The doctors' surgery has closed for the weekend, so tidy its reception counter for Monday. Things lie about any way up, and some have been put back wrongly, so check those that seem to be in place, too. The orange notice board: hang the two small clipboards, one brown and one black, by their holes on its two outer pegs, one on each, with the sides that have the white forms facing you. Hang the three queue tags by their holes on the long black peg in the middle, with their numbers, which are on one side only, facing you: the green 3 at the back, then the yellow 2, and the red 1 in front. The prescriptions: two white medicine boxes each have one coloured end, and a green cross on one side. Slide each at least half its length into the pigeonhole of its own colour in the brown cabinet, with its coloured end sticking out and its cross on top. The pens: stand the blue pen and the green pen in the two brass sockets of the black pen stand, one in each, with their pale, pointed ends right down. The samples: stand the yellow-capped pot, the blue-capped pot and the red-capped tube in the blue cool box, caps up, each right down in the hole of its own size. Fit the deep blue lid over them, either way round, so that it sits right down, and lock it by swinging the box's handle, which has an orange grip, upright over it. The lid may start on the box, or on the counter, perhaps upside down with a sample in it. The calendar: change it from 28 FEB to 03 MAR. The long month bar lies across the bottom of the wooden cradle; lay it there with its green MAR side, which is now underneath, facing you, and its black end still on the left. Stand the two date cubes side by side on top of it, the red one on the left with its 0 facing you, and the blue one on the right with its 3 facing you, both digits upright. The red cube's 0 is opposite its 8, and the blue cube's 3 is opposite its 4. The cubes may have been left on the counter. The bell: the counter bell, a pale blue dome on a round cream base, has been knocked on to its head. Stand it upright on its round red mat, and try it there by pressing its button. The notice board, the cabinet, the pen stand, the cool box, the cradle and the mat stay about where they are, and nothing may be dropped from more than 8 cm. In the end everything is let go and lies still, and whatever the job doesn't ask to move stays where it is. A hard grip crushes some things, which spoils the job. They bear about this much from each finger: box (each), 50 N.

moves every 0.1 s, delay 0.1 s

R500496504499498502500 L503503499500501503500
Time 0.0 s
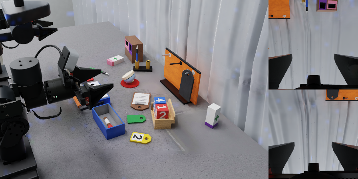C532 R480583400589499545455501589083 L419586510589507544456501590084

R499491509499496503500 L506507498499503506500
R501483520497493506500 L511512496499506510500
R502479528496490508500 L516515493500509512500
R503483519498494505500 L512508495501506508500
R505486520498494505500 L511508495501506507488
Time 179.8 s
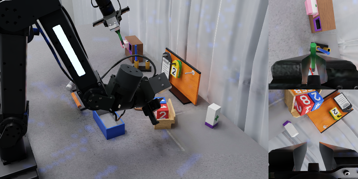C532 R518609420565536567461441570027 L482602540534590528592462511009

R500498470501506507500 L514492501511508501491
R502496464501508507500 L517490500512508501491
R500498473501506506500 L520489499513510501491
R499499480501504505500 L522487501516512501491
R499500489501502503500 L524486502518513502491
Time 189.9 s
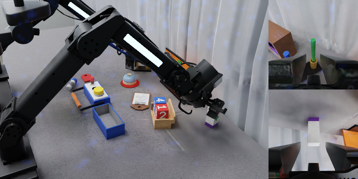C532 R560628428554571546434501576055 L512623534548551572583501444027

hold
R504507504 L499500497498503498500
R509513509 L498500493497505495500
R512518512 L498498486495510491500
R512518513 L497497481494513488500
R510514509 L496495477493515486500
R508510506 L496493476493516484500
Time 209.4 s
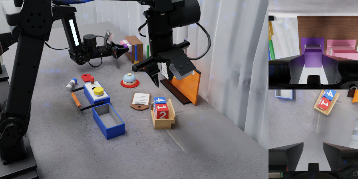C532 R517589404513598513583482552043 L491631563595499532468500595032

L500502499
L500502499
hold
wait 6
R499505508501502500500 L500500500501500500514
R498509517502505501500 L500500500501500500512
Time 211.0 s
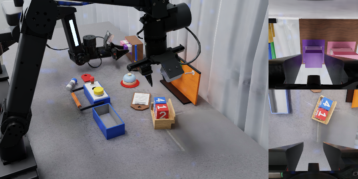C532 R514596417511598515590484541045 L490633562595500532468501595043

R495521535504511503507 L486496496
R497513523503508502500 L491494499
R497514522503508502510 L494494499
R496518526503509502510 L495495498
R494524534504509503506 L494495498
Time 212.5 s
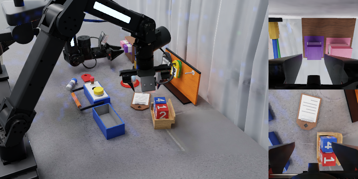C532 R508623452506597522599492506082 L484632559595499532468500595043

R496522524503507503500
R493528528503507504500
R494519520502505503500
R497515517502505502500
R498515516502505502500
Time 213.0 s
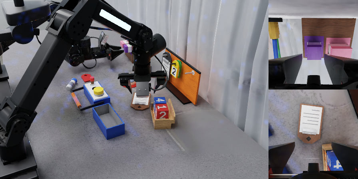C532 R506632460505597524600496497082 L484632559595499532468500595043

R496517516502505503500
R495515514501504503500
R496511512502503502500
R496509509501502502500
R497508507
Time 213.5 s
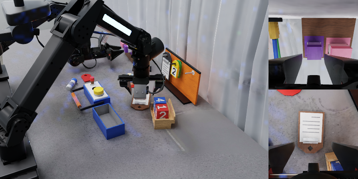C532 R506638466505597526600497491082 L484632559595499532468500595043

R497508506501501502500
R496508506501502502500
R496508508501502502500
R496509508
R497506505
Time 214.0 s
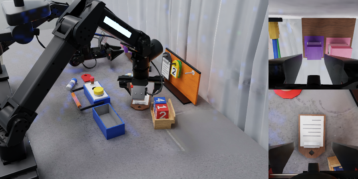C532 R505640468505596526599499488082 L484632559595499532468500595043

R497504503
R498503502
R498503502
R497503502
R497503502
R498502501
hold
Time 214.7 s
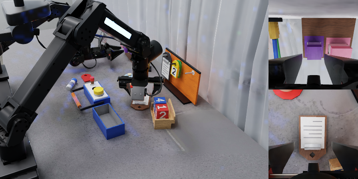C532 R505641469504597526599499488082 L484632559595499532468500595043

hold
hold
R500503501
R500506502
R500508502
R500507502
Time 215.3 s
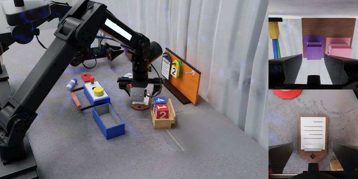C532 R505643469504597526599500488082 L484632559595499532468500595043

R501506502
R501506502
R500507503
R500507503
R500507503
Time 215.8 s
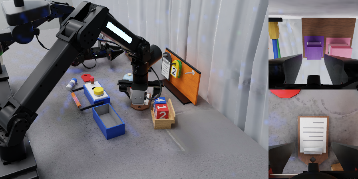C532 R505646470504597526599500488082 L484632559595499532468500595043

R501506502
R501504501
R500503501
hold
R500502500
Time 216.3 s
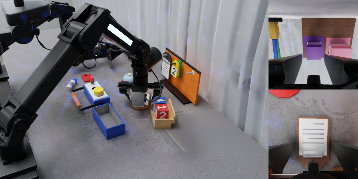C532 R505648471504596526599500488082 L484632559595499532468500595043

R500502500
R500503500
hold
hold
hold
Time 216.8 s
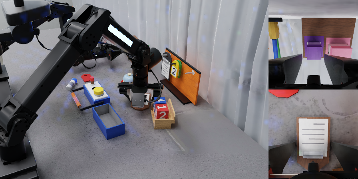C532 R505649471504596526599500488082 L484632559595499532468500595043

hold
R500500499 L498500498498500502500
R500499499 L495500496495499504500
R499500499500500501479 L491500491489499508500
R499500500500500501479 L486502487485498511500
R500500499500500500488 L484503485483498513500
R500500499500500500491 L482506483482497514500
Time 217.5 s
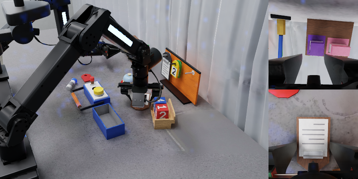C532 R505649471504596526599500488072 L480631556594513532467509594043

R500496499500500500491 L482507482481498515500
R500492499500500500491 L482507482481498515500
R500480499 L481506482481497515500
R501469500500498499490 L480507481481497515500
R504460501501495495490 L481507482483498514500
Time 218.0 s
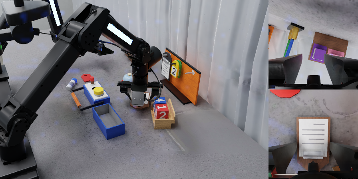C532 R504646471503597526599500488072 L471631548587541528459527587043

R506457500501491492490 L482507484484498513500
R506464499500491493490 L486506486487498511500
R506466498499490492490 L487505486487499510500
R507463498500488490490 L486504485487499510500
R508461499500488489490 L487503486488499509500
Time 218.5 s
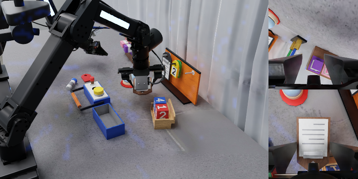C532 R506630471508596528600491500072 L464632541577561519451538579043

R509459500500487488490 L487502487488499510500
R509460498499487488490 L486502486487499511500
R508464498499488489490 L487501486488499509500
R509464498499486488490 L484502484486498511500
R510463497498484486490 L482501482483498513500
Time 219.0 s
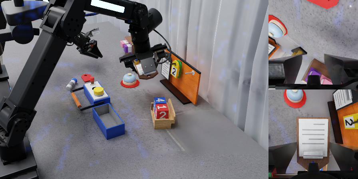C532 R509613471518593531595476518072 L458633535566574507443544570043

R512468497496483483490 L480500480482498514500
R514475497494484482490 L478501479481498514500
R515484498493485481490 L478503479482497515500
R514488500492484481490 L478504479482497515500
R514488500492484481490 L479506479483496516500
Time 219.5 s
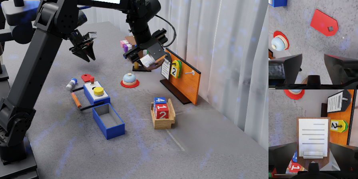C532 R513604469531591529581459543072 L449633526550586488431547555043

R515489499492485481490 L478508478483496516500
R516489499493485481490 L477511478483495517500
R516488500493485480490 L478511478483495517500
R516487501493485480490 L478511479484495517500
R516487501492485480490 L478511479484495518500
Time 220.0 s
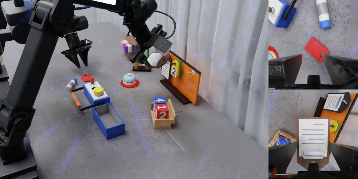C532 R518602468546585527556449565072 L440637518530590469417541539043

R516486501492485480490 L478510479484495517500
R516486501493485480490 L479509480485495517500
R516485501493485480490 L484506484488497513500
R517485501493486480490 L488504488491498510500
R517485501493486480490 L493501493495499505500
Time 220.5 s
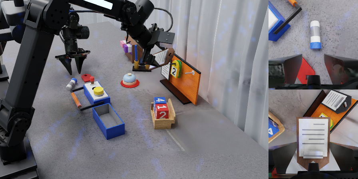C532 R523601468559575530525447581072 L432641510512587452408528526043

R517484500493486480490 L496499496497499503500
R516484500493486479490 L497499497
R516484501493486479490 L497499497
R517490502493486479490 L497499497
R517495502492487479490 L497499497
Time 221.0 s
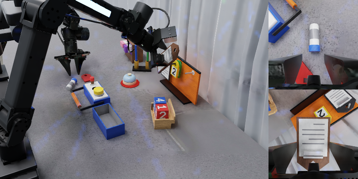C532 R528600467569563536493456590072 L431642509511586450407526525043

R517508502491488479490 L498499498
R516519503490490479490
R515527502490492481490
R514526502491494481490
R513518502493496483490
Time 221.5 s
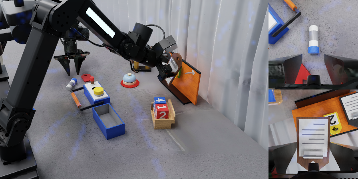C532 R533612467577551539469476592072 L431641509510586449406525524043

R512517501493497485490
R511514501495497486490
R509513500495497487490
R508509499496498489490
R507504500498499490490
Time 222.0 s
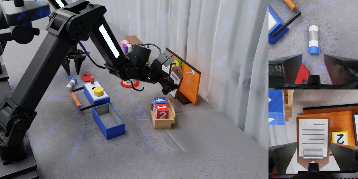C532 R536625466582543538461493592072 L431641509510586449406525524043

R506502500499499492490
R505501500499499493490
R507497501500500495490
R509494502501500496490
R510491502501500497490
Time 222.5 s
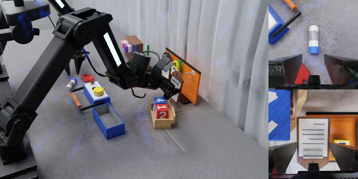C532 R538629466584539538459500591072 L431641509510586449406525524043

R510492502501500497490
R509495503
R506496503
R504494502
R503493502
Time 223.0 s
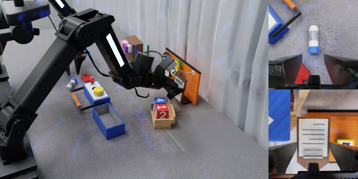C532 R541629466584538538459500591072 L431641509510586449406525524043

R502493502
R502493503
R502493502
R503494502
R502495502
R501497501
hold
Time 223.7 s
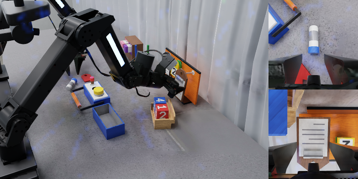C532 R542627467585536538459500591072 L431641509510586449406525524043

hold
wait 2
R501500499
R502500498
R503500497
R503500498
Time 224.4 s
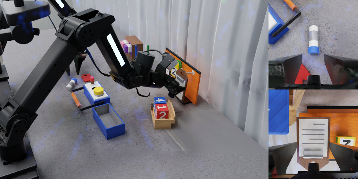C532 R542627467585536539459500591072 L431641509510586449406525524043

R503501500
R503501502
R505501503
R506502503
R504503501
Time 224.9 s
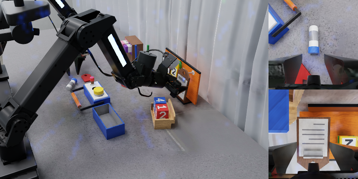C532 R544627467585535539459500591072 L431641509510586449406525524043

R504504502
R506503502
R504503501
R501503500
R500502500
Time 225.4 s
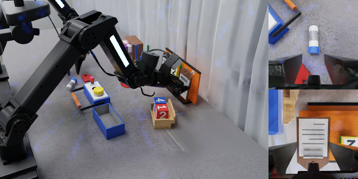C532 R546627468585535539459500591072 L431641509510586449406525524043

R500502500
R500502500
R500502500
hold
hold
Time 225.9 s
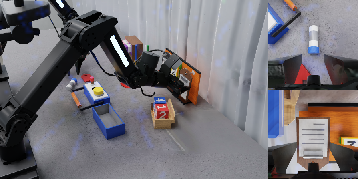C532 R546627468585536539459500591072 L431641509510586449406525524043

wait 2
L500503498
L500505497
L501507496
L502507496
L502507496
L502507496
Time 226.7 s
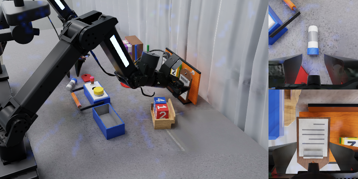C532 R546628468585536539459500591072 L431643508510586449406525524043

L502507496
L502507495
L502507496
L501507496
L501505498
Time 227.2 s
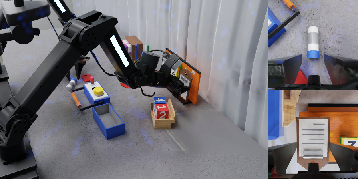C532 R546628468585536539459500591072 L431646506510586449406525524043

L501504499
L501503500
L501503500
L501502499
hold
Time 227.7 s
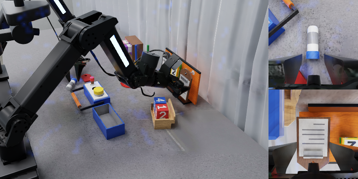C532 R546628468585536539459500591072 L431648506510586449406525524043

hold
hold
hold
R506501503 L500500500
R513502506 L500500501
R511503505 L500500501501501500473
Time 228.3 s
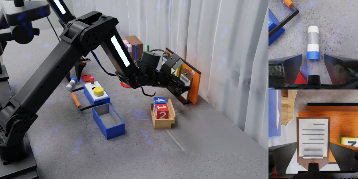C532 R548627469585536538459500591072 L431648505510586449406525524043

R507504503 L500501500501501500473
R503503503 L500501500500501500484
R500503502 L499501501500500500490
R499502501500499500514 L499501501500500500490
R499501501500499500512 L500501501500500500490
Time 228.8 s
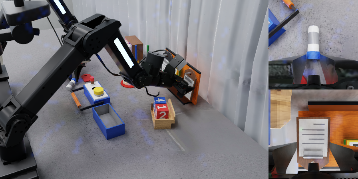C532 R551629469585536538460500592072 L432648505510586449406525524026

R499501501500499500509 L500500500
R499501501
hold
hold
R498500500 L500497500
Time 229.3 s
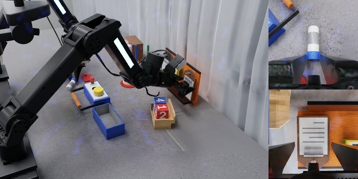C532 R550629470585536538459500591082 L432648505510586449406525524026

R497500499 L500493500
R490496496 L500481500500501500490
R483491494 L501469499500501499490
R486488495 L503461498500504496490
R491488497 L503459496499506495490
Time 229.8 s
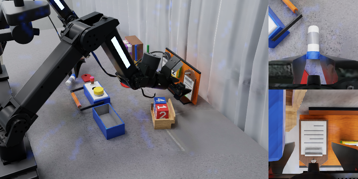C532 R546629468584537539458500591082 L432641506510586450407526526026

R495492497 L504462494499507494490
R497494498 L504461492498508493490
R499495500 L505460491498509492490
R500495500 L506457491498510491490
R501495500 L504470493499507494490
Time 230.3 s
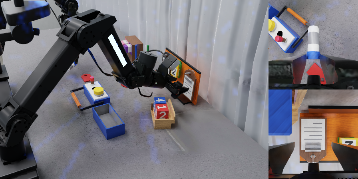C532 R544627467585537539458500591082 L434624505513585450414535537026

R501495500 L503470492499507494490
R501495500 L504466492499508492490
R500497500 L506457491499510490490
L507456489498512488490
L506457487499513487490
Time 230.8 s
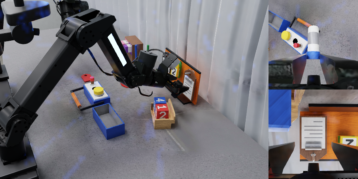C532 R544626467585536538459500591082 L436609503516584449425544549026

L504469490499510490490
L505478490500510488490
L507483489500512486490
L510485487501515483490
L511490488502515482490
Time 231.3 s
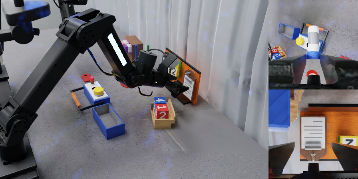C532 R544626467585536538459500591082 L438599499521582446444555562026

L512493489502515481490
L512494489502515481490
L512494489502515480490
L512494489502515480490
L512494489502515480490
